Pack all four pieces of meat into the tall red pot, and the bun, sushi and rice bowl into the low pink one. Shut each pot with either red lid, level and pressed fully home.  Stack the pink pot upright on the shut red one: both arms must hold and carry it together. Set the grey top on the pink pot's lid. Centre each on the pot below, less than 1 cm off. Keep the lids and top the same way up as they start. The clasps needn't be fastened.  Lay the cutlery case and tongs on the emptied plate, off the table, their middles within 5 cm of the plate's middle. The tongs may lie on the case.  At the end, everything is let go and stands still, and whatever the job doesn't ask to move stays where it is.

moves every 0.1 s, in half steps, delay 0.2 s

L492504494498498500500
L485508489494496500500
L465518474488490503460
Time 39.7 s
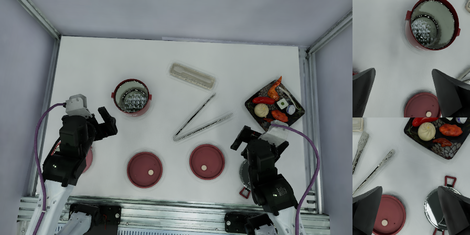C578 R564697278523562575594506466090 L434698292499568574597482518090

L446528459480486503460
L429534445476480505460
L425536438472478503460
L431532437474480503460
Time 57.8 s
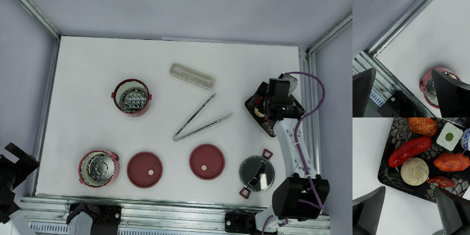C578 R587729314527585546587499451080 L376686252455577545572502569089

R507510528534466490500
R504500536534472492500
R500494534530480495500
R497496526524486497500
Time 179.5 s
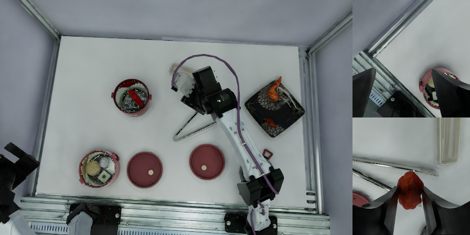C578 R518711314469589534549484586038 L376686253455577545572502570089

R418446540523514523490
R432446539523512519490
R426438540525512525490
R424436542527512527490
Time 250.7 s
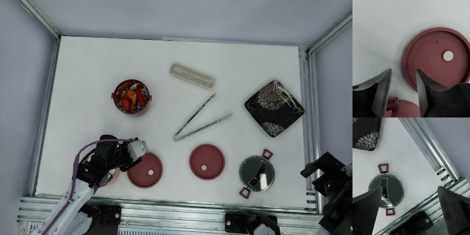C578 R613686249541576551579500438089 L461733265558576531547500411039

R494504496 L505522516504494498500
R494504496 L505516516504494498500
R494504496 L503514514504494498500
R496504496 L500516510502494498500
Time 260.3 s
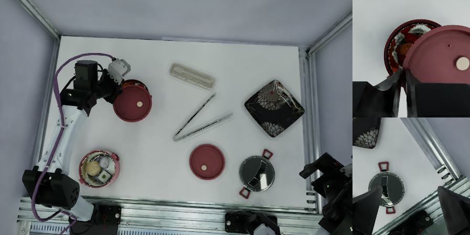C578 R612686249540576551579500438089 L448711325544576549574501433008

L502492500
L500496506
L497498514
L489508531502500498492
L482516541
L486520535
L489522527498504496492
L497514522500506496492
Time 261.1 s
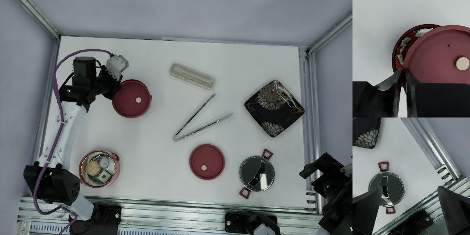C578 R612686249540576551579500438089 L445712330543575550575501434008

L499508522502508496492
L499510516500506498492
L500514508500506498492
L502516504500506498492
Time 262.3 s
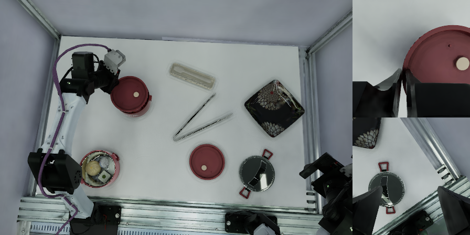C578 R612686249540576551579500438089 L443718336543575550576500435008

L506514492498506498492
L508514490498506498492
L506514490498506498492
L506514490498506498492
L506514490498506498492
L506514490498506498492
L506514490498506498492
L506514490498506498492
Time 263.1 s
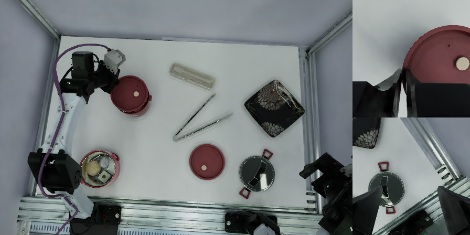C578 R612686249540576551579500438089 L443718337543575550576500435008

L506512492
L504506496
hold
hold
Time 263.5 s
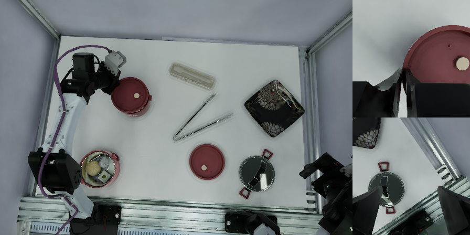C578 R612686249540576551579500438089 L443719336545575549574499433008

hold
L500504498
hold
hold
L500504498
L500504498
L500502498
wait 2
L500502498
L502504500
L502508500
L502512500
L502518500
L502522500
L502520500
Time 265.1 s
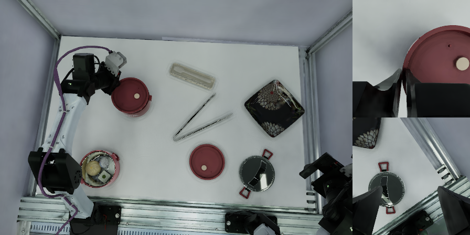C578 R612686249540576551579500438089 L443720336545575549574499433008

L502520500
L502516500
L500514500
L500510500
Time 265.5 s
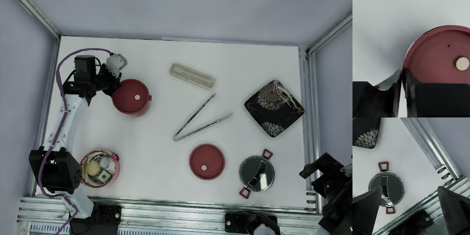C578 R612686249540576551579500438089 L443723335546575549574499433008

L498510498
L498510498
L498510498
L496510496
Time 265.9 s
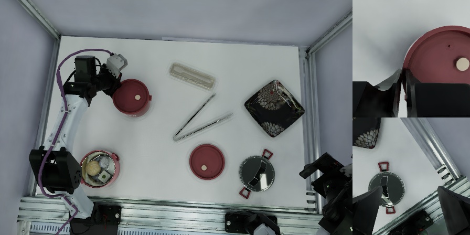C578 R612686249540576551579500438089 L444723335547574549573499432008

L496510496
L496510496
L496510496
L496510496
L496510496
L496510496496498504492
L496510496496498504492
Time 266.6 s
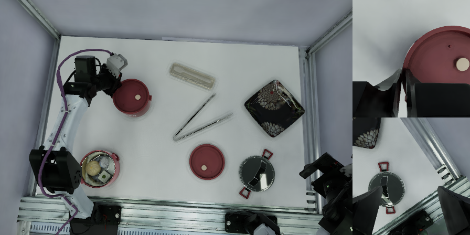C578 R612686249540576551579500438089 L444723336547573549573499432008

L496510496496498504492
L496506496496498504520
L496502496496498504520
L496492496496498504519
L498478496
L498450496
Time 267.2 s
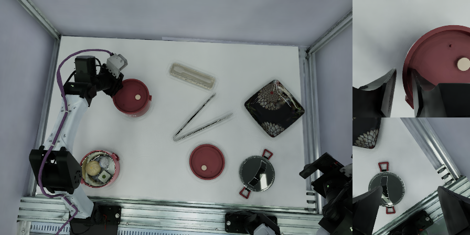C578 R612686249540576551579500438089 L444723336546574549574499432026

L498422496
L500394500
L500384504
L500404496
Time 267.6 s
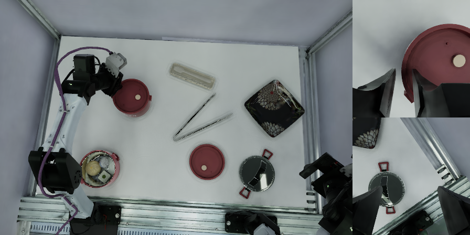C578 R612686249540576551579500438089 L443719335546575548574498433027

L500428492
L499464488494498502500
L500482490494498502500
L500490492
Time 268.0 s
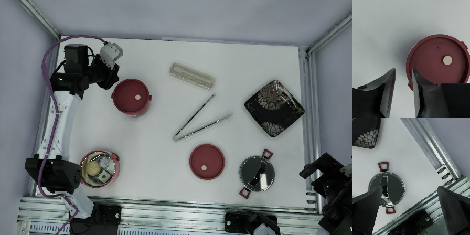C578 R612686249540576551579500438089 L444705337546573550574500432027

L500486498
L502484502
L502484502
L502484502
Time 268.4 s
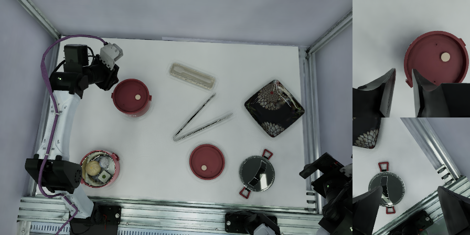C578 R612686249540576551579500438089 L443705335545575548574499433027

L502484502
L502484502
L502484504
L502482502
L502484502
L502482502
R492502506500498500500 L498484494
R485504511498494498500 L493486486500498500500
R461508524498486498460 L484490463498494502500
R442514535498480498460 L473488441500490504500
R428518538498478498460 L462474428504488504500
R424516536500478496480 L457452430512486503500
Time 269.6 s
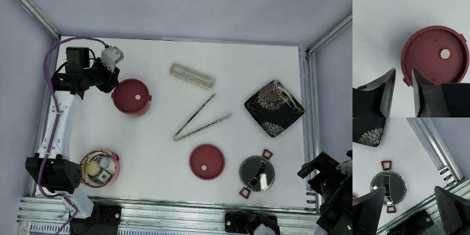C578 R608687251536577553582500443065 L443710331544578544574495433027

R430510533502480494485 L457444440516484503500
R429508531504480492494 L457458440512484503500
R429506529506480492500 L459472438508484506500
R425508530508478492500 L459480434506482506500
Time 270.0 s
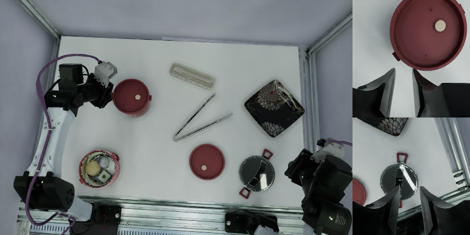C578 R594691257526579555591498459033 L437711318541580544578496437027

R451502520508488494500 L470476455506486504500
R451500516510488496500 L470474455508484504500
R445500515510486496500 L468476454508484504500
R427506514510480494500 L461490432504480504500
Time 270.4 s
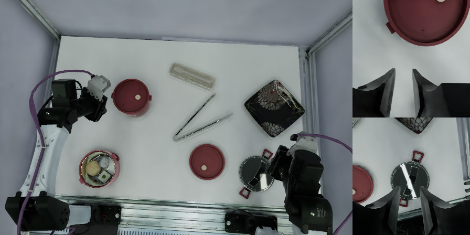C578 R581693260519579559597496474033 L431711307536581546581497442027

R443502513508484496500 L468482452504484504500
R446502509510486496500 L468478454506482504500
R444502505510486496500 L468482452504482504500
R424506502510480496500 L461496430500478504500
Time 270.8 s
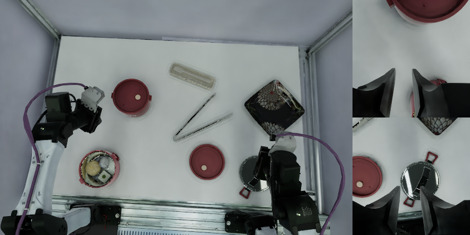C578 R571695260511578561599495488033 L427713298532582547585498447027

R440502503510484498500 L469488447502482502500
R446502499512488497500 L469488447502480502500
R446504495512488497500 L469494441500480502500
R427508488514480497500 L462504424496476502500
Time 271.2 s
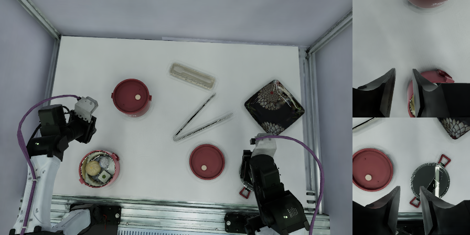C578 R559697259504578563600494502033 L422714289527583549588499453027

R444500493512486499500 L469494443498480504500
R448500495514490499500 L471494443498478504500
R444500495514492499500 L469498437496476502500
R427506490516486499500 L462508420494470502500
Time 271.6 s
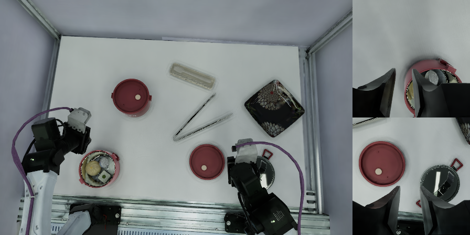C578 R549699255496577564599492515033 L417716279521583551592500461027

R415512488514484501500 L460506416494466502500
R418514496516490501500 L464504418494466502500
R418512502516492501500 L466506420492468502500
R414512508516496503500 L471506429492470500500
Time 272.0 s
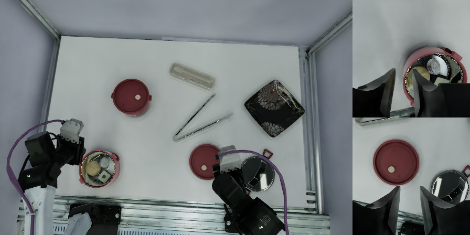C578 R537701251488575566596491527033 L411717269513584552596501473027

R413510514518500505500 L475506437492474500500
R411508518518502505500 L479506445492476500500
R437498519518506507500 L488502461494482500500
R433490521518508509500 L493500470494486500500
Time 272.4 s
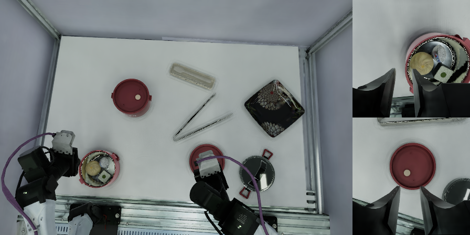C578 R524705250484573567593489535033 L406719259505585552599502486027

R425482524521510513500 L495498478496490498500
R407484525521508513500 L493498478496488498500
R423482522519506511500 L495498480496490498500
R423480524519508513500 L499494486498494498500
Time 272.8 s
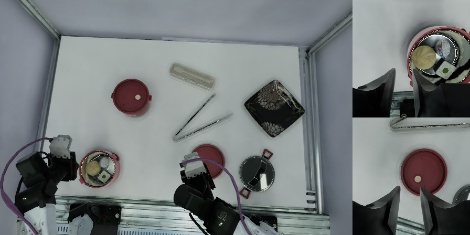C578 R514709250484571569593487536033 L405720256502586551600502492027

R421476524521510515500 L502494490
R403480523523510515500 L502494492
R423482518519510513500 L502494492
R425484518519512513500 L504494492
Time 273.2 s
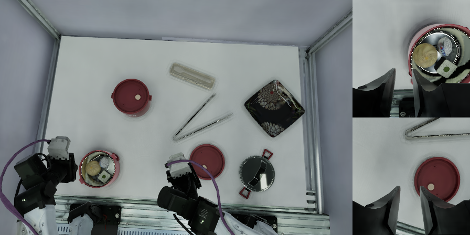C578 R503711251483568571593487535033 L404720254501587550600502494027

R423478522521512515500 L504494492
R405478523523512517500 L504494494
R425482518519510515500 L504492494
R425484518519512513500 L502492494
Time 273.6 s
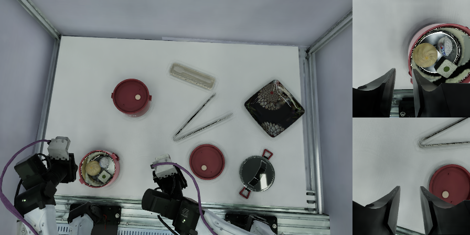C578 R492713252482565574593487534033 L404720254501587550600502494027

R423480518521514515500 L502492494
R403480519523516517500 L502492494
R427484514519514513500 L502492494
R431484513519514513500 L502492494
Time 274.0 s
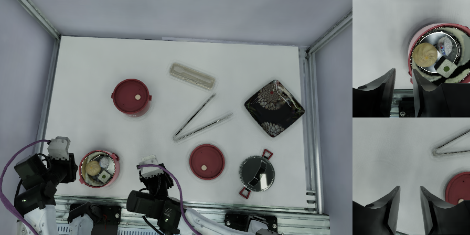C578 R480715253482561577594488531033 L404720254501587550600502494027

R429478517519516513500 L502492496
R411476518523516515500 L502492500
R434482511519514511500 L500492502
R442488507518514507500 L498492504
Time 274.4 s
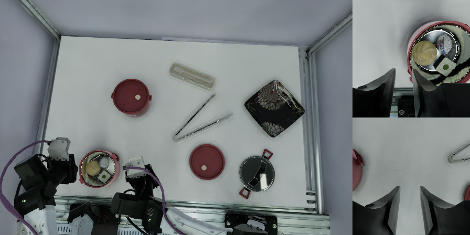C578 R468716254482556581596492527033 L404721253502587549600501495027

R440480509518516507500 L498492504
R421472514520518509500 L498492504
R444480509516514505500 L498492504
R460492506516514501500 L498492504
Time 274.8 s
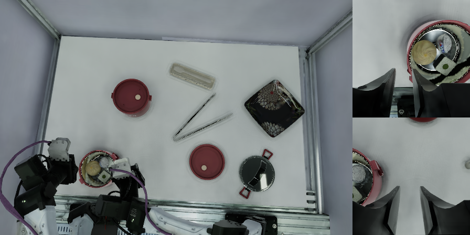C578 R455717255482551584597495524033 L404721253502587549600501495027

R474494505516514499500 L498492504
R462488510516514503500 L498492506
R466490506516512501500 L498492506
R476496503514512499500 L498492504
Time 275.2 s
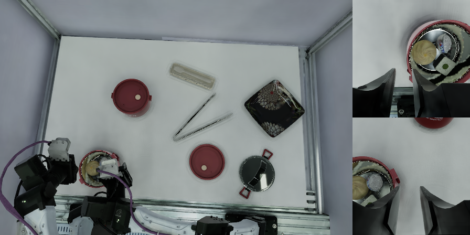C578 R444717255483546587598498520033 L404721253502587549600501495027

R486494505512510499500 L498492504
R492494504512510499500 L498492504
R496492504512510499500 L498492506
R494490502512510499500 L498492506
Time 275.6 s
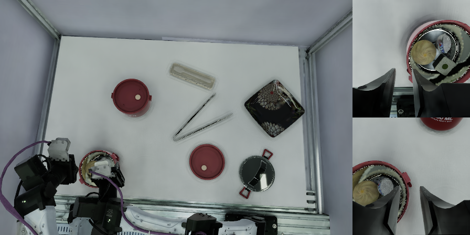C578 R440719256484545588598499518033 L404721253502587549600501495027

R496494502512508499500 L498492506
R502500500510506498500 L498494504
R508498502510506498500 L498494504
R508496502510506498500 L498496504
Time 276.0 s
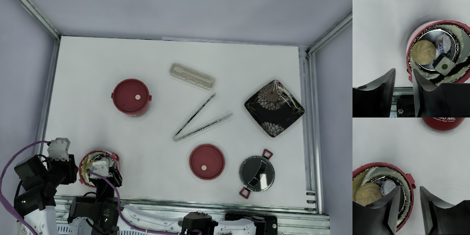C578 R437720256485544589599500516033 L404720253502587549600501496027

R508494502510506498500 L498496504
R508496502510506498500 L498496504
R508496502510506498500 L498496504
R508496502510506498500 L498496504
R506496502510506498500 L498496504
R506496502508506498500 L498498502
R506496500508504498500
R506496502506504500500
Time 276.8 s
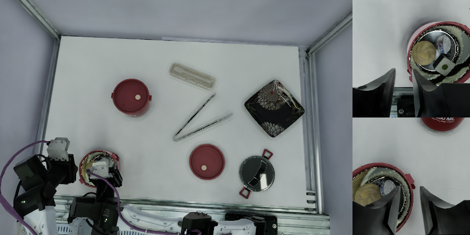C578 R438720256486542589599499516033 L404720253501587550600501496027

R506492502506504500500
R506492502506504500500
R506490502506504500500
R506490502506504500500
R506494502508506500500 L502506502
R506496502510506500500 L504512502
R508508502512506499500 L508528502498500502500
R508520502512506499500 L510544502
